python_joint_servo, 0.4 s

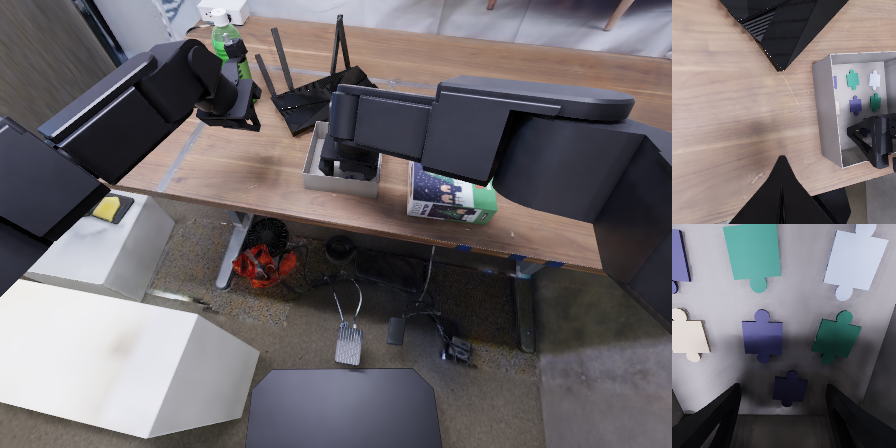R joints -63 1 89 -55 -98 -62 57, 621 -4 15, -1 1 -100, -17 -98 -1, 65. L joints 49 -32 -51 79 68 17 -69, 667 174 117, 30 -34 -89, -29 -92 26, 0. Torso joints 16. Base. Camera 219 24 516, 50 0 -87, -1 -100 0
right.servo_j([-1.107, 0.025, 1.548, -0.963, -1.709, -1.085, 1.003])
right.gripper.move(0.065)
left.servo_j([0.860, -0.557, -0.893, 1.380, 1.190, 0.299, -1.197])
left.gripper.move(0.000)
torso.move(0.016)
base.move(0.000, 0.000, 0.000)

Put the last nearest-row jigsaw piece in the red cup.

right.servo_j([-1.106, 0.029, 1.548, -0.965, -1.705, -1.084, 1.000])
right.gripper.move(0.025)
